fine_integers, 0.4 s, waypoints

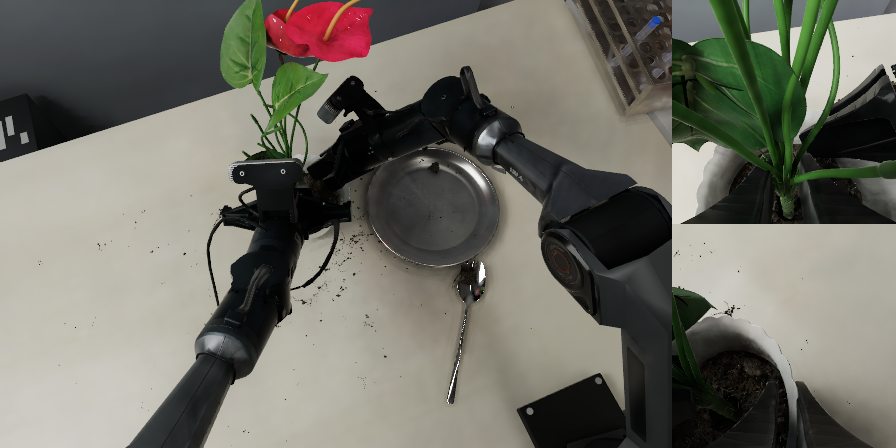R 510 -109 74, 29 68 -67, 61 -67 -42, 8. L 479 -62 102, 73 -37 -58, -38 -92 11, 14. Camera 155 4 749, 36 -14 -92, -37 -93 0
51003,-10899,7358,-23145,-6791,-6746,770,47868,-6234,10214,25321,-4249,12723,1397

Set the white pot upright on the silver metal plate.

50977,-10890,7358,-23141,-6802,-6740,0,47001,-6463,7350,25551,-4213,12338,0
